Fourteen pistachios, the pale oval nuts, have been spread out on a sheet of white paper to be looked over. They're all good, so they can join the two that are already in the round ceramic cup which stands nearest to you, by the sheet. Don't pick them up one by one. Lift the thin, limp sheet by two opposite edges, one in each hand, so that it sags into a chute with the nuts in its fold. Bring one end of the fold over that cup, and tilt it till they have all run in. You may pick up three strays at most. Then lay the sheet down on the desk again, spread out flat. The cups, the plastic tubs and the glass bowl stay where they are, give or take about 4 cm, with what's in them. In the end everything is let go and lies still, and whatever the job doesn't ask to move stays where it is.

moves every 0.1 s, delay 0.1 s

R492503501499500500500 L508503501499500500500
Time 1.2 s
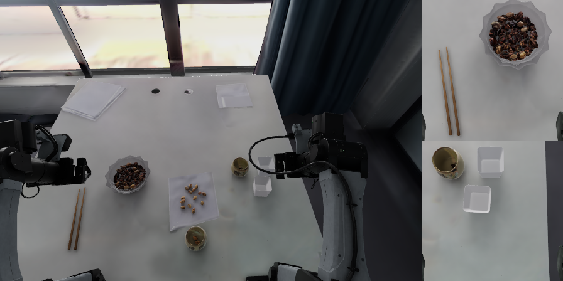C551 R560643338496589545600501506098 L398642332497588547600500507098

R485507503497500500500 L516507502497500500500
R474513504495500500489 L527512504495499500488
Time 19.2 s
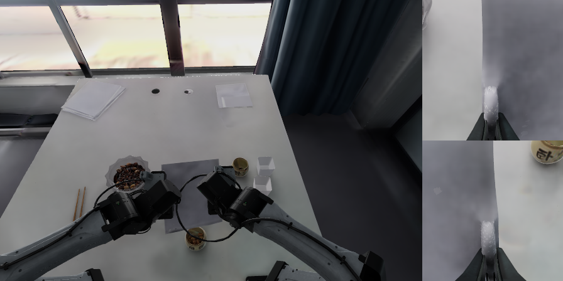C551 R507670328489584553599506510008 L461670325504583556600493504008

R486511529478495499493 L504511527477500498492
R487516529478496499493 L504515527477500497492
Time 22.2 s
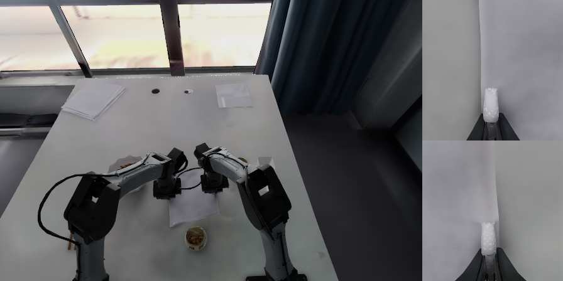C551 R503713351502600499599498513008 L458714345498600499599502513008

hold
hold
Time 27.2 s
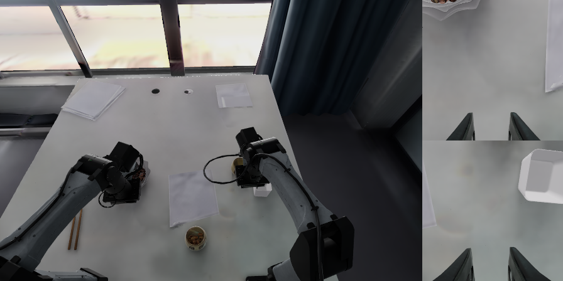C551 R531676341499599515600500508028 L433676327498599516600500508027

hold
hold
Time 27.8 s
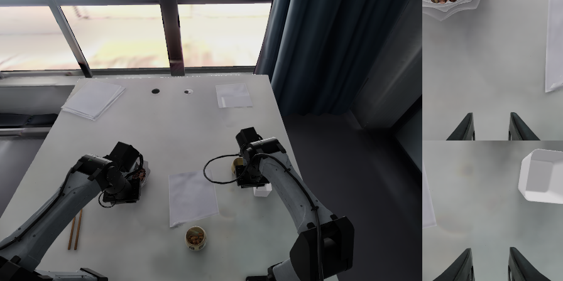C551 R531676341499599515600500508028 L433676327498599516600500508027

done
